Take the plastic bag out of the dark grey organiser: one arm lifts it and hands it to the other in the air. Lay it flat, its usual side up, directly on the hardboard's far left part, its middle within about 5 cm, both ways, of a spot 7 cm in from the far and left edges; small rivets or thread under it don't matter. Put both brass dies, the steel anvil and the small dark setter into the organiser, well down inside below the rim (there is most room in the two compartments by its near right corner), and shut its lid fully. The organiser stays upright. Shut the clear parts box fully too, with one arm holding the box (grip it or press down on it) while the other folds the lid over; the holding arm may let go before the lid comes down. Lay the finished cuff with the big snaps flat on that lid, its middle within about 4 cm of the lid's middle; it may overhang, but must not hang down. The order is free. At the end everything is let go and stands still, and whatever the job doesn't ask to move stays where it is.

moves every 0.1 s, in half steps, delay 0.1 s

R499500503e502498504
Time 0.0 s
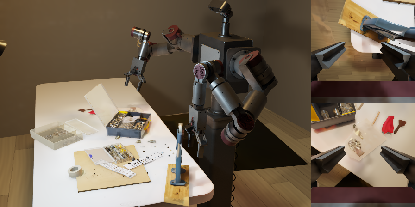C520 R462678808471595490417480552083e483634864 L539678588497600501468499595082e578631560

R495498509500504500500e504492512 L503502505
R495494516498510501500e509486522 L503502505
R490490525496514502500e515476535
R489488532496516502500e520468546
R488486539496520502500e527458554
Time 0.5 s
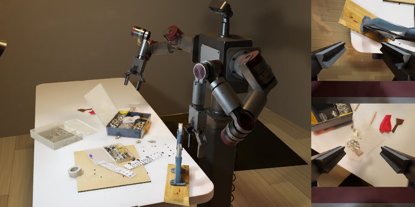C520 R460677810469595489420481557083e485631869 L539678588497600501468499595082e578631560

R484480544496522502500e531448558
R481474547497524504500e536436560
R482466549496526504500e542426562
R480458550495528507500e550416560
R480452550495528509500e553400554
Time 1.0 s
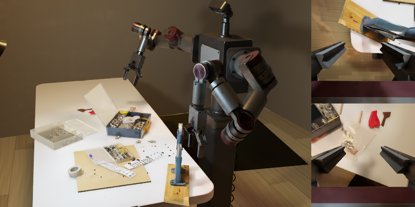C520 R456671819465593491434482573083e494615883 L539678588497600501468499595082e578631560

R474438542495528512500e558388545
R481440538496526511500e555380531
R486438529498524510500e555372517
R479426517497524513500e556364501
R482428504497520513500e555360484
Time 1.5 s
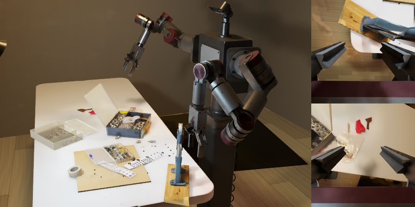C520 R451655826454589494455483588083e507586891 L539678588497600501468499595082e578631560

R486428489497518513500e555358466
R485428474497514513500e550358444
R489438456496512511500e544364427
R493446441496510511500e539372407
R496458428498506510500e533384392
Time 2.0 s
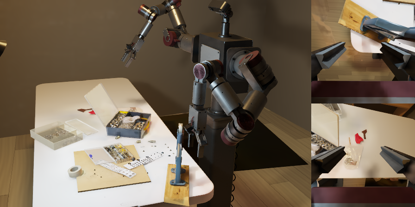C520 R448639817445584495469485594083e519552879 L539678588497600501468499595082e578631560

R503470416499504507500e529396378
R509486411500500504500e526412369
R516504403496498502500e525428365
R524518399e521444358
R531532400499498498500e517460358
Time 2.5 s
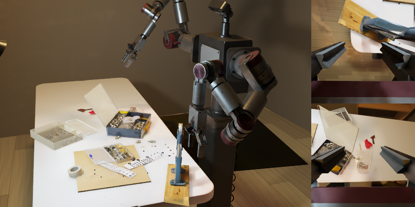C520 R451635792442581492472489595083e526529848 L539678588497600501468499595082e578631560

R537544404498496496500e517476364
R544554409497496495500e518490370
R549560418498494492500e518500379
R549564429500494491500e518510388
R550562439500496491500e517516400
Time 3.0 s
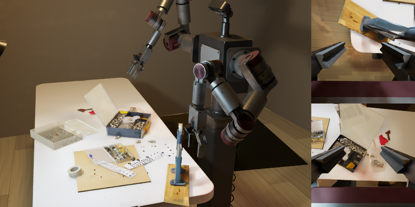C520 R463648768448584487468495595083e530524815 L539678588497600501468499595082e578631560

R552562447500498491500e517520409
R546556457499498494500e515522423
R541550466499498494500e514522437
R534540474502498495500e512518452
R523530484500498496500e510514466
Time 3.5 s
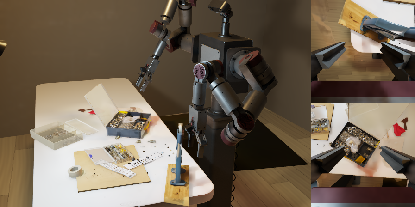C520 R475663756455588484466499594083e533528796 L539678588497600501468499595082e578631560

R513516491e506508481
R504506498e505504491
hold
hold
R496498497
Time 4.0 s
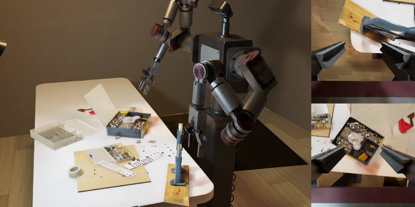C520 R478666754457589483465500594083e534531790 L539678588497600501468499595082e578630560

R496498497
hold
R500506496508492503500 L491486495499500503500
R499514494515484508500 L483474493498500505500
R500530487529466514488 L465444488495498509500e481444485
R499542480544448521488 L451420482493498512500e473424482
R501550475549444523482 L440406478493498517500
R502554477552442523489e389590425 L436402483494498519500
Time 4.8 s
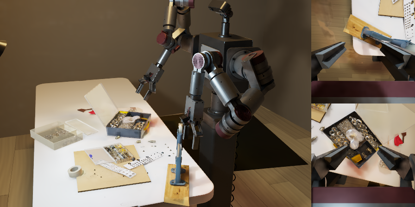C520 R477672751448585493442472577070e525538781 L532665586491600497468500595082e573620558

R505558478549444523484e385616425 L435416499494500519500e467432505
R506560477550444520489 L431426514494502519500e471432505
R509560478550446520485 L427440529494510523500
R507558483546450520491e422678456 L423452547495518525500
R511546490533464513491 L421468566495520525500
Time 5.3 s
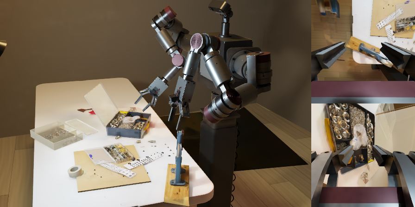C520 R476684744431573497428433515047e502568764 L514647589473596493472500596082e564607561

R508534498520480508500 L417478577495520525500e472478520
R504516498509490505500e480556501 L422484577495520522500e475480521
R504508503 L426482572495518522500
L447486555497514517500
Re478528511 L465492537498510510500
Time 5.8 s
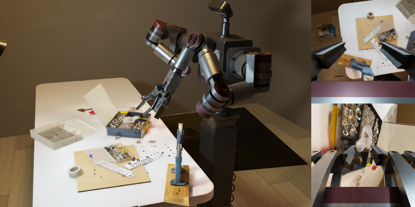C520 R477690742428569496431428496041e495588762 L494641607453588495488500599082e556604567

Re480528510 L483498515500504504500
R500504504 L496500504
hold
hold
hold
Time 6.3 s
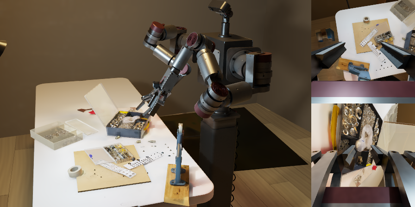C520 R477690743428569496431428496041e493590763 L491640610450586496492500600082e554604569

hold
hold
hold
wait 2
R500512500
R497522499
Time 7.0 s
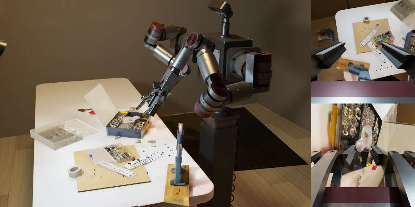C520 R477690743428569496431428496041e492592763 L491640610450586496492500600082e554604569

R496536500500500504500e496558500
R494548501501500506500e499578498
R487540502500500509500
R478522500500500513500
R479506499500500513500e500544504
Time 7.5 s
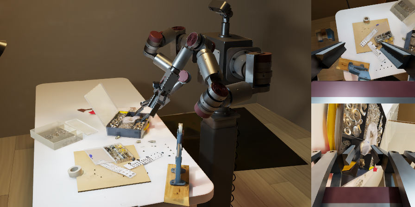C520 R474698742424565496436424496041e493604762 L491640610450586496492500600082e554604569

R479498499499500512500e492542511
R491488504500502513500
R504474503500500518500
R508478498499500516500
R507488501498500514500e510560511
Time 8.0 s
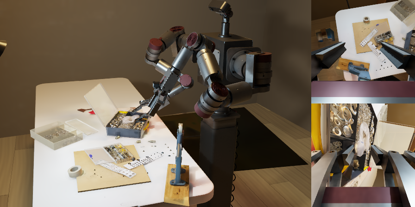C520 R470695742415553496448415496041e495614762 L491640610450586496492500600082e554604569

R505496502499500507460
R504502503500500500460
R500500500500500500473
R500500500500500500491
hold
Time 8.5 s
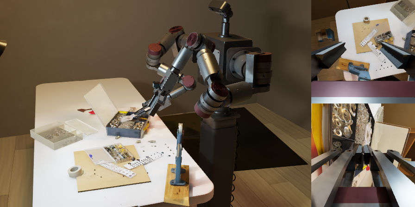C520 R471694742413549495451413497005e496620764 L491640610450586496492500600082e554604570

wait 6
R501484497 L495502516
R502468495 L486506531
R500440482 L472510565
R500418473 L459514592
R488422448491480500496 L459516601
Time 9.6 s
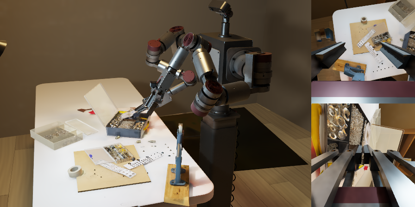C520 R472685740413549495451413496005e494614763 L487642619450586496491500600082e549603575

R474436426484460499496 L461518597
R462448414481450498496 L467518581486520512500
R455454404479442497496 L472516570472538520500
R452456403479442497496 L478518560466548526494
R450456404479444497496 L478516555461554530494
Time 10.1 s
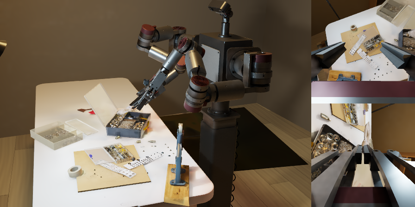C520 R466672718426548453451414488004e481594773 L477646640440580494509514599082e540604589

R452460412479446497496 L480516550461554530491
R452460417479448497496 L483520546461554530495
R461470444486464498497 L485518541462554532493e520548477
R471480468491480500497e487480546 L486518538463552529495e527552469
R487490482496490500497e497490517 L486524538463552529493
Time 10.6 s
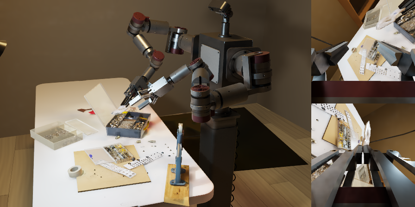C520 R457663697456539419455413482004e468580799 L472649654419558506545555570071e543612587

R496496497 L485520537463552529495
L486518536463552529493
L486520536461552530495e548524447
L486520534463550529493e548520452
L487522533467548528495
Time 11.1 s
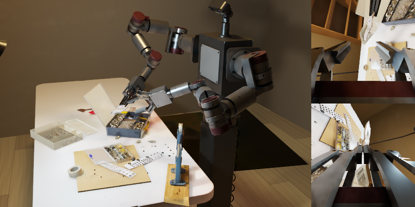C520 R456662695458538418456412482004e467579801 L468653666414540532547586518061e553618575

L492516520476536519500
L494510510484522512500
L496504504492510506500
hold
hold
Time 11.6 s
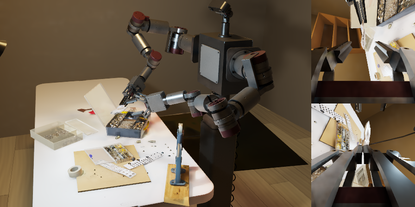C520 R456662695458538418456412482004e467579801 L467657671418536545537593493058e558618569

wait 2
L491506504502498499495
L483512511504498498495
L465522524504500498486
L449530532504500498488
L459522529502500499483
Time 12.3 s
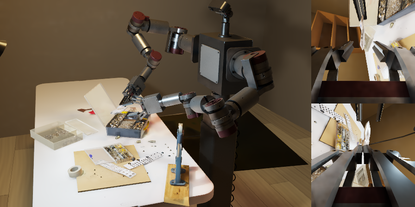C520 R456662695458538418456412482004e467579801 L460660673418536545538592495047e555620572

L475512521500500500489
L488504512500500500462
L498502505500500500467
L500500500500500500480
L500500500502500499492
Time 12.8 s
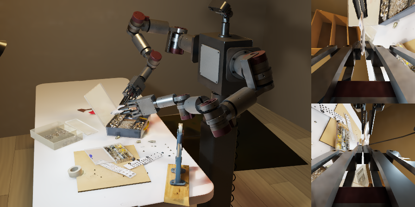C520 R456662695458538418456412482004e467579801 L456663676418536545538592496009e552621577

L500500500500500500492
L501500502500500500492
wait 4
R503500501500500500516
R503498505500500500516
R508492516500500500523
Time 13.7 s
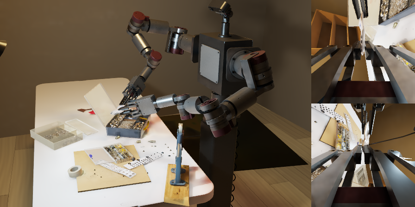C520 R457662696459538418456412481016e468577801 L456663676418536545538592496009e552621577

R512486525500500500514
R521502525510506488511 L511488495
R528518524519512475505 L521474488
R531542505531518460509 L527464464
R520530490523512471507 L515476472
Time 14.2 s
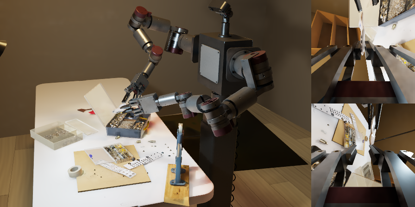C520 R461666702460553425443422476033e471570801 L459660675418536545538592496009e553620575

R522532485523512471500e555440453 L517472462
R517532489521512474500 L514480475
R522534496522512476507 L490506445496496497492
R520530486522512471507 L487514455
R531542469527520455505 L481520434495496498492
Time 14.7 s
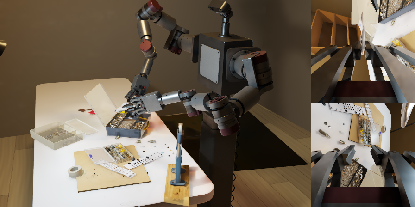C520 R466675700469577444423445467042e482560789 L461656665418537544539592495009e559616567

R539566472540528442507 L472536411493498499492
R551588477550536426507e464666431 L462544392492496497492
R562608489542530432507e495668418 L462550387493494495492
R553614494531520449500e528654417 L461546390494494496492
R538592499514510475500 L461548390492496497492
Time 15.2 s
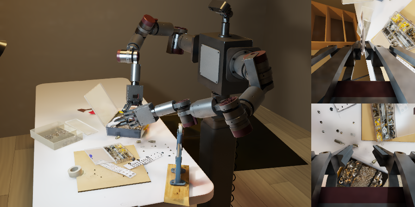C520 R471692694498597475403492476052e480583776 L453666642418542539542590491009e568615561

R518562500504504494500 L465550393492496497492
R507530501 L464550391494494496492
R504510503 L465552393494494496492
R503500501 L464552395494496496492
L465554397493496495492
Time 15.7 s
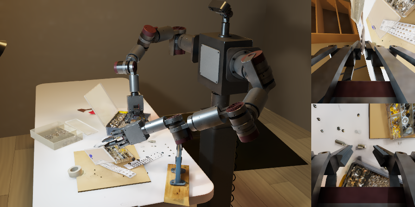C520 R475703693504598479402500478052e483596771 L442678612417546532544589487009e572620559

L466556405493496495492
L466556418494496496492
L472566452
L478574482
L483578502
